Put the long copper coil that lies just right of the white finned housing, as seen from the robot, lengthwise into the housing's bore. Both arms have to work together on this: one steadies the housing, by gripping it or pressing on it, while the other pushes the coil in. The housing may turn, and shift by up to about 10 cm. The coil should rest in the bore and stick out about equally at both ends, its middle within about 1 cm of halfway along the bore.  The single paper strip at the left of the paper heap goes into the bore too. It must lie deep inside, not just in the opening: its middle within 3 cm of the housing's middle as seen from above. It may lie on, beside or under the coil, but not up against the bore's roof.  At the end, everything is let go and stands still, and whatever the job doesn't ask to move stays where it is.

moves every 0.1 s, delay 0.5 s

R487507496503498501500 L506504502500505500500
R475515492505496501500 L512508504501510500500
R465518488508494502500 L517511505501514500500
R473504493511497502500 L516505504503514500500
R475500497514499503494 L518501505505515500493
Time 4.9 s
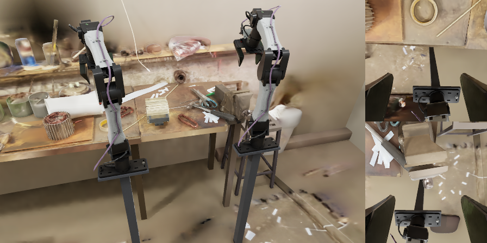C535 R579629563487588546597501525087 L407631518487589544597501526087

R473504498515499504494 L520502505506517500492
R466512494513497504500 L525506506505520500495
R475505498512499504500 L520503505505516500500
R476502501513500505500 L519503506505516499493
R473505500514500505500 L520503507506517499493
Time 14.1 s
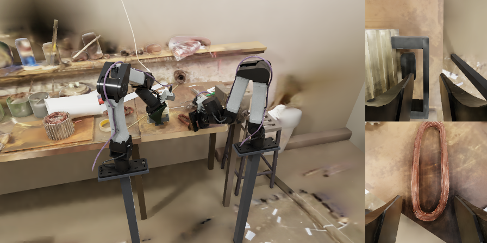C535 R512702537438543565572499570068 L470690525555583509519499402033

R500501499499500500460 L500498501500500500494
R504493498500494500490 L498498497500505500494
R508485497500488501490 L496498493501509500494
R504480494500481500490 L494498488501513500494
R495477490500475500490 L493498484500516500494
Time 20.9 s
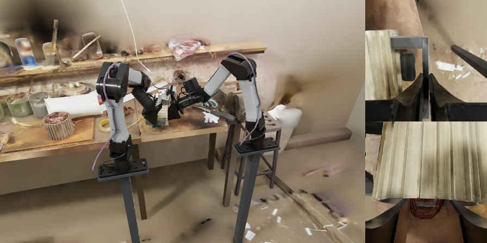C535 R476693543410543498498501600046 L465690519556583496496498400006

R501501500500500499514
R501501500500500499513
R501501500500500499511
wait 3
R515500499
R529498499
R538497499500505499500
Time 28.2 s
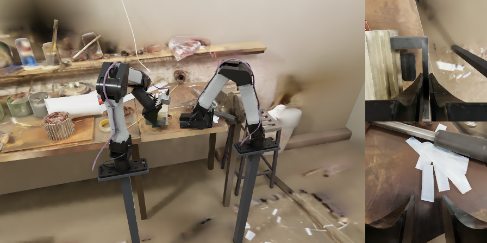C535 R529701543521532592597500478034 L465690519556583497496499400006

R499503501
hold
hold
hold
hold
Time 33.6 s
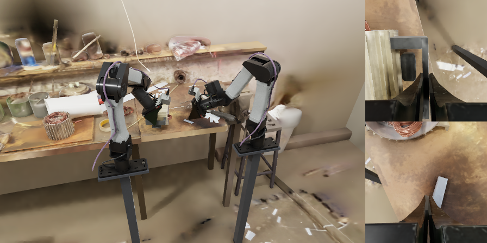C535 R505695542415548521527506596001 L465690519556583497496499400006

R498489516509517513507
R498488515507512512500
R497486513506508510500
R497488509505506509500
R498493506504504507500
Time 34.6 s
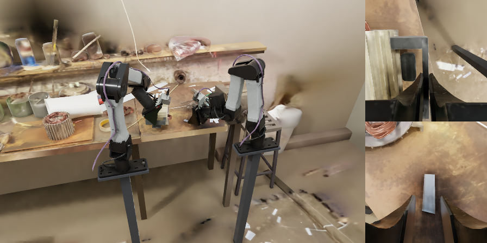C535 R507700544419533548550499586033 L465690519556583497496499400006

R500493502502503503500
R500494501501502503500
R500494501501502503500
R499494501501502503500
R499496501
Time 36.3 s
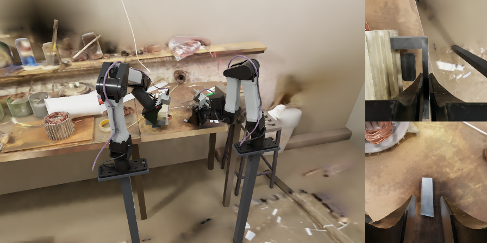C535 R507700545419529551553500585033 L465690519556583497496499400006

R503507497
R502507498
R502507498
R502507498499499497500
R503507498499499497500
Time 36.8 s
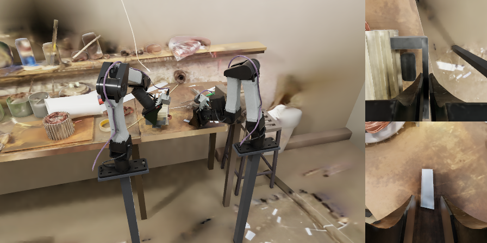C535 R509702544420532550553500585033 L465690519556583497496499400006

R503507497499499497500
R502507497499499497500
R503507498498499497500
R502506498498499497500
R502507497498499497500
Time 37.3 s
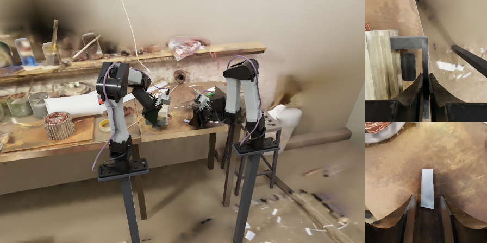C535 R509702544420531550553500585033 L465690519556583497496499400006

R503506498499500497500
R503506498
R503506498
R502506498
R504505497
R505504496
R504503497499499498467
R504503497499499498467
R504503497499500498484
R504503498499500498485
R504503498499500498485
R504503498499500498485
R499491498499496499490
R495479498499492499490
R488467497499485500490
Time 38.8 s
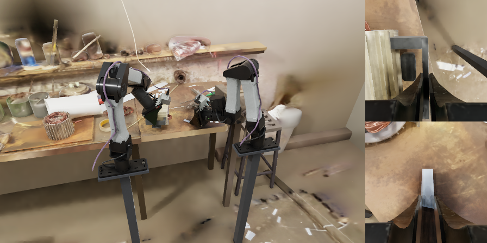C535 R509702543420532550553500585016 L465690519556583497496499400006

R480457498500480502490
R471449501502477505490
R468444502503474507490
R468450501504473508490
R469455501504473509490
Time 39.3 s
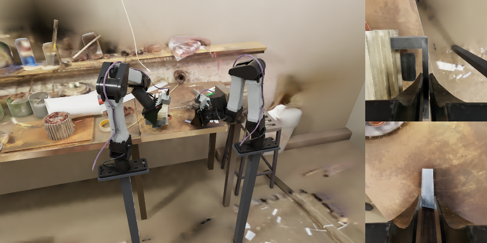C535 R511701542420537546550500587016 L465690519556583497496499400006

R470462501505476510490
R472466502506481510490
R474472504506485510490
R475474507506487510490
R474471510507489511490
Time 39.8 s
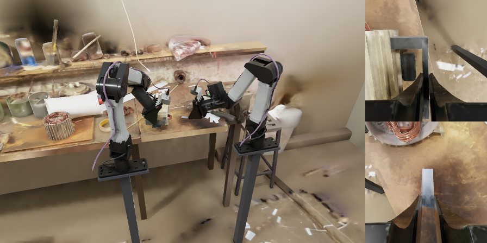C535 R505691541412543521525504597016 L465690519556583497496499400006

R474469513508490511490
R477469513508492511490
R480470513508494511490
R483472513508496511490
R484473514508497511490
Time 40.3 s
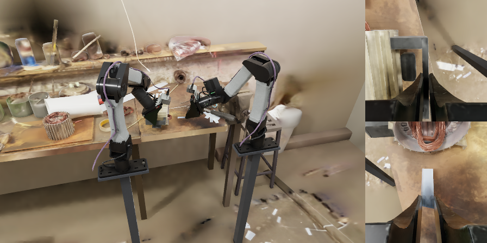C535 R501690539410543504508508599016 L465690519556583497496499400006

R483472514508498511490
R483472515508498511490
R484474514508498510490
R487477511507499509490
R491483508506499508490
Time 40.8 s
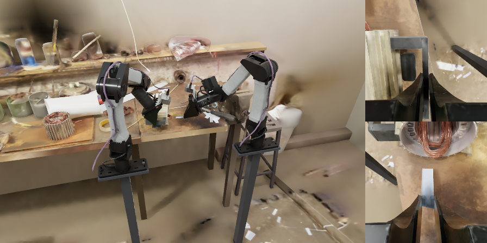C535 R499690538410543500503508600016 L465690519556583497496499400006

R494488505505500506490
R496491504504500504490
R498495503
R499498501
hold
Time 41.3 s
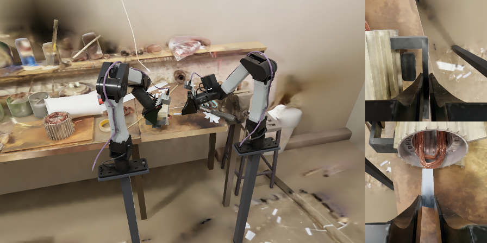C535 R496685541407537499501504600016 L465690519556583497496499400006

hold
hold
hold
R489507500499499503490
R476512500499498507490
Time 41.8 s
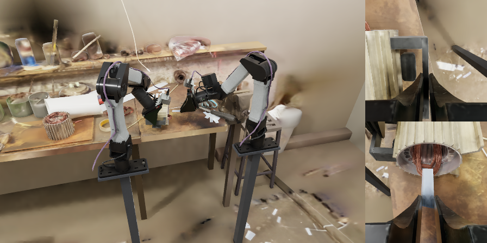C535 R495683542406534500501501600016 L465690519556583497496499400006

R465513500499498510490
R461504498500499513490
R467490500502500513490
R471486503502502513490
R475489505501503510490
R476494504500503508490
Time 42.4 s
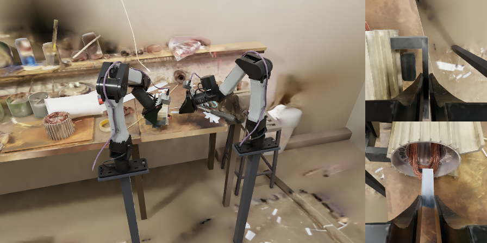C535 R491689543405532499500503600016 L465690519556583497496499400006

R480496503500503507490
R486496504500504505490
R489498504499504503490
R489499504499504502490
R488501503499504501490
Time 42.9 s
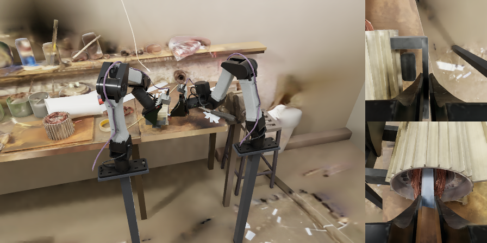C535 R480689542402520496496501600016 L465690519556583497496499400006

R488504502498504500490
R489506502498504500490
R491505503498504500490
R494504503499504500490
R496502503499504500490
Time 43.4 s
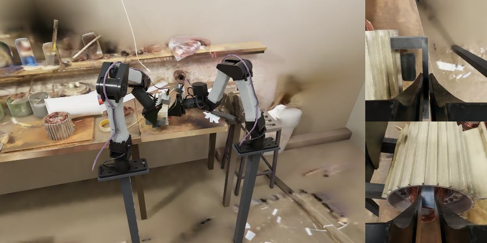C535 R476688542401515496496500600016 L465690519556583497496499400006

R496501502499504500490
R496501502499503499490
R496502502498503499490
R497502502498503499490
R500504502498502499490
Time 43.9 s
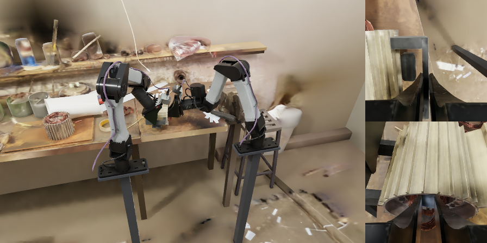C535 R474689542401515496496500600016 L465690519556583497496499400006

R501504501
R501503500
hold
hold
hold
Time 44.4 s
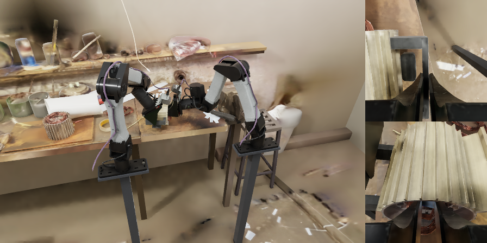C535 R473689543401515499499501600016 L465690519556583497496499400006

R501501499500500500514 L500500500500500500520
R501501499500500500509 L500500500500500500520
R501501499500500500507 L499501500499500501516
L495511495496500503500
L494516493494500505500
L494515493494500505500
L494515493495500504500
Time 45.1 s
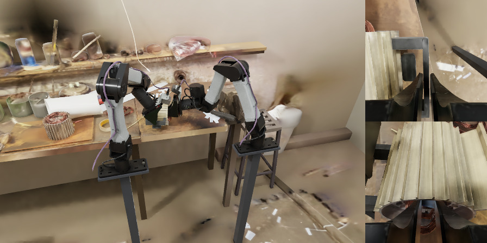C535 R473689543401515499499501600021 L466688520557582498496501400017

R514496499 L493497494496500504500
R525493499 L494483494497500504500
R527490499 L494478495498500503500
R527487497 L495476497
R523483497501497501500 L495479494
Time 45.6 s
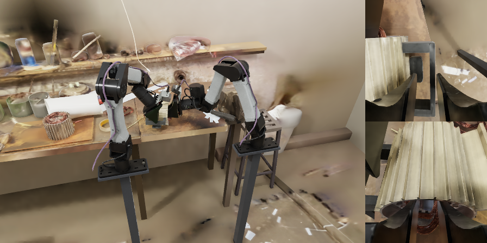C535 R473689543401515499499501600025 L467687521559581499496502400025

R522483496502496501500 L495480493
R519483496502496502500 L495480495
R516485495502496502500 L495481495
R514487494502496501500 L495482496
R513486495503496502500 L495484496
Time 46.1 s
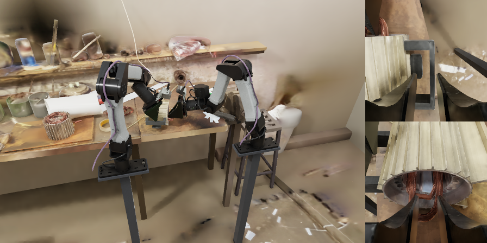C535 R481690543401517502503503600024 L467683521558582497496499400025

R512485496503496502500 L496484496
R513486496503496502500 L496484496
R511486496503496502500 L496484497
R508487496503496502500 L496486497
R505487496504496502500 L496489497
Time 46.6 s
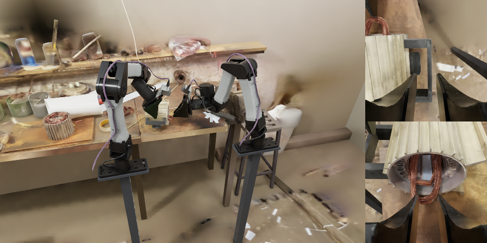C535 R487689543401517502503504600024 L467679520557582496496498400025

R504488496504496502500 L495490496
R504488496504496501500 L496490497
R504488497504496501500 L496491498
R504490497503497501500 L497495499
R503496498 L498499499
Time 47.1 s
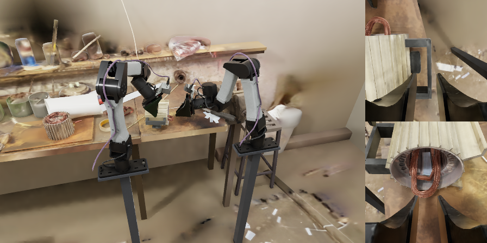C535 R489688543401517502503505600024 L467677520557582496496498400025

R502503498
R501503499
hold
hold
hold
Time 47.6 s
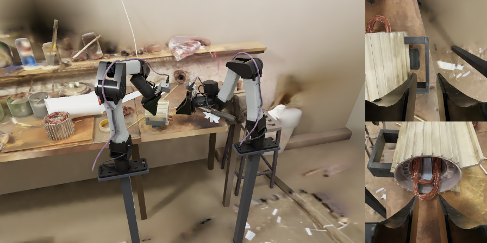C535 R490684542401514500500501600024 L466675519556583497496499400025

hold
hold
R499509499500501496485 L500513501500498500500
R499518497500502492485 L500522501
R499520497500502490491 L499526501500497500500
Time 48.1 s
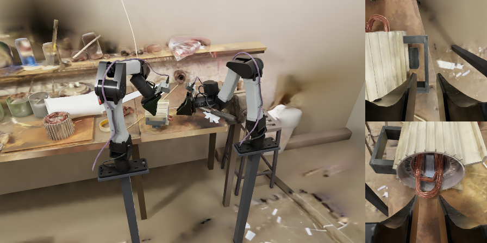C535 R490685542401516499499502600024 L466675519556583497495499400025

R497520499500503492500 L499527502500497500500
R494518500501503495500 L500524505501497500500
R492515502502503497500 L501523505501497500500
R492516503501503497500 L501520504500497500500
R493515504501503498500 L501519503499497500500
R494510505 L500519503499497500500
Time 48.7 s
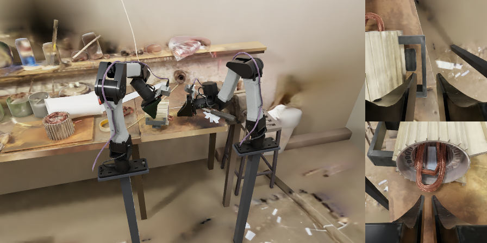C535 R491690541403523498499503600009 L466680518556583496495499400025

R494506505 L500521501498497500500
R493504505 L500521500497497500500
R493504505 L500521500497497500500
R493504505 L500518500497497500500
R494503504 L500516499497497500500
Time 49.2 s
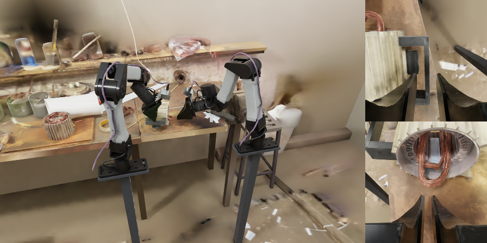C535 R491693540403525499500503600009 L466684519556583499496502400025

R495499505 L500514499496497500500
R496497504 L500514499496497500500
R498498502 L500514498496497500500
L500514498496497500500
L500511498496498500500
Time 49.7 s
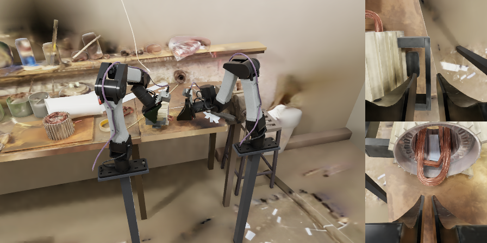C535 R490695540404526500501503600009 L466686520556583500496503400025

L500506500
L500502501
hold
hold
hold
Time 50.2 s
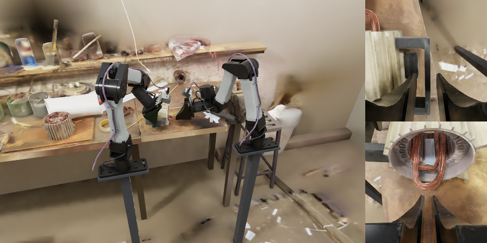C535 R489694541403525502502501600009 L466689519556583498497500400025

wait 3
L501500499500500500475
L501500499500500500475
L501499499500500500489
L501499501501500500494
L501499502502500500494
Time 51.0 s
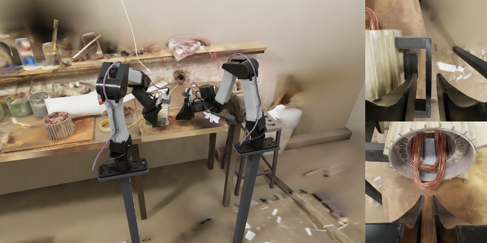C535 R489694541403525502502501600009 L466690520556583498498499400025

L501499502502500500494
R496501500
R493501500
R491500501
R490498503
R489497504
R489498503
R492498503
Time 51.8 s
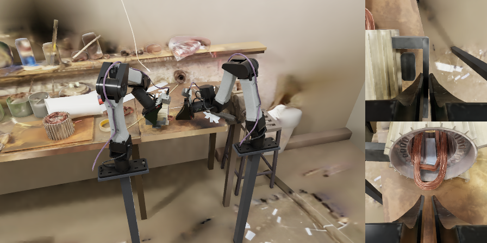C535 R489695540403525501501501600009 L466690519556583497498498400006

R495499503
R498499503
R498500502
R498500502
R499500502
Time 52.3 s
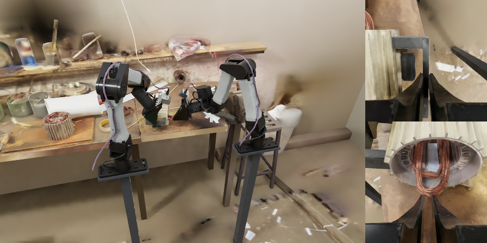C535 R485694540403525501501500600009 L466690519556583498498498400006

hold
hold
hold
hold
hold
hold
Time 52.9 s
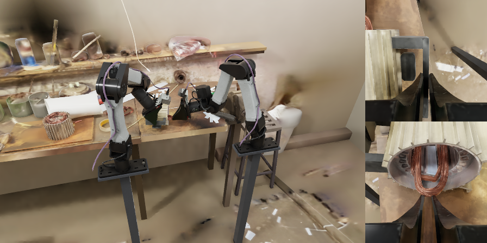C535 R485694541403525501501500600009 L466690519556583498498498400006

hold
hold
R498499500
R497499500
R496499500
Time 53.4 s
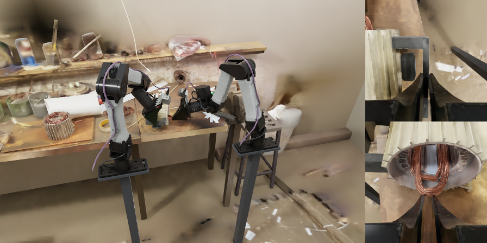C535 R485694541403525501501501600009 L466690519556583498499498400006

R496500499
R497501499 L500500501500500500520
R498502498 L500500501500500500520
R499501498 L500500500500501500517
R499501498 L500500496
L500500496
L500500496
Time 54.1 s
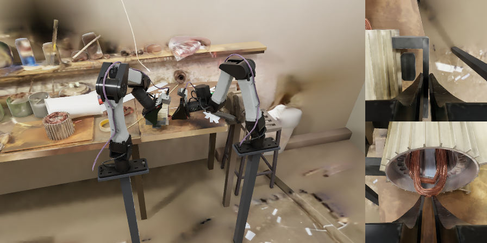C535 R484694542403525502502501600009 L466690519556583498499498400008

L500500496
R511498499 L500490496
R523496500 L500480496
R533487499 L501470498
R540475498 L501465500
R527471497502497503500 L501471497
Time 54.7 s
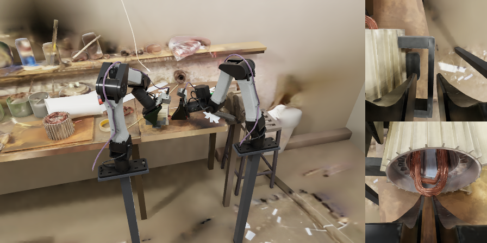C535 R483694541403525501502501600009 L466690520556583500500501400025

R515478494503495503500 L500479495
R509495491501494500500 L500486494
R508501490500495499500 L500487495
R507498492501496500500 L500487497
R507496493502496501500 L500486498
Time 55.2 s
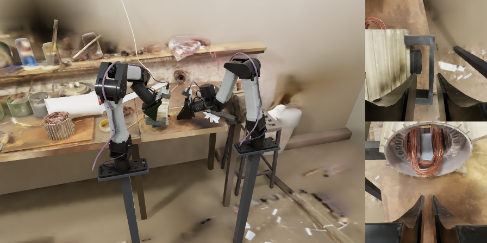C535 R492690543403526505506502600009 L466681521556583501500501400025

R506495495502497501500 L501487499
R504494497502498501500 L501490499
R501496499 L501493499
L500494500
L501494501
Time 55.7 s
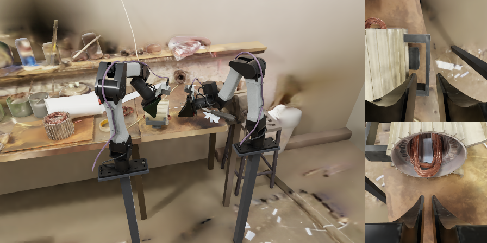C535 R493690541404527502503504600009 L466677520556583499500499400025

L501494501
L501496501
L501498500
hold
hold
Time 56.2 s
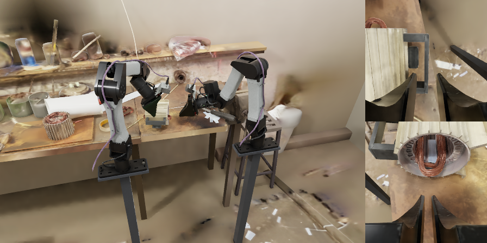C535 R494688540403525500501501600009 L466676519556583498499498400025

hold
hold
hold
hold
hold
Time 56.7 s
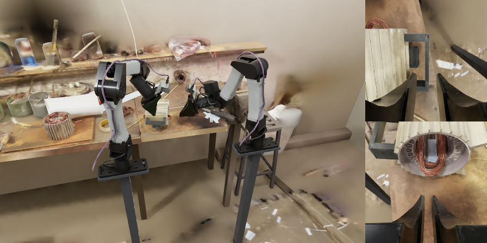C535 R494688540403526500501502600009 L466675520556583498499499400025

hold
hold
hold
hold
hold
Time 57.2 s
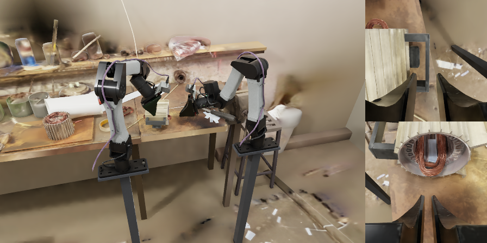C535 R494688540403526500501502600009 L466675520556583498498499400025

hold
hold
hold
hold
hold
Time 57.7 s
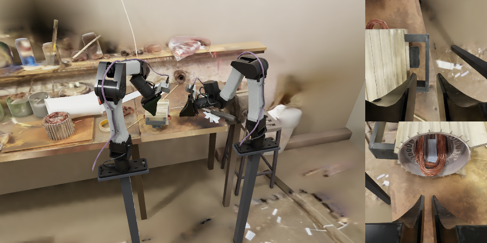C535 R494688540403526500501502600009 L466675520556583498498499400025

done
